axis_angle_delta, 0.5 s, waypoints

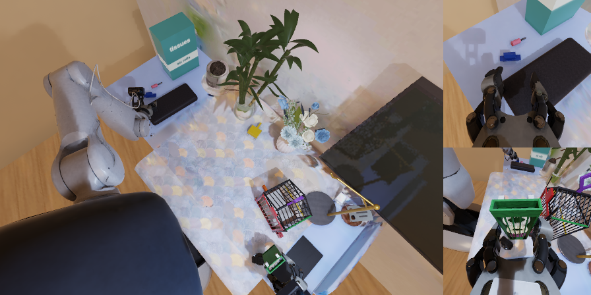R 353 -164 213, -17 94 -30, 96 23 16, 68. L 151 706 68, 34 79 -50, 92 -38 2, 53. Camera 230 -11 1020, 15 33 -93, 91 -41 0

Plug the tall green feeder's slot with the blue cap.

right position: 0.0 0.0 0.0; rotation: -0.42 -0.90 0.14 0.1; gripper: 5.2
left position: -0.6 2.7 -0.7; rotation: 0.09 0.16 0.98 4.7; gripper: 5.2
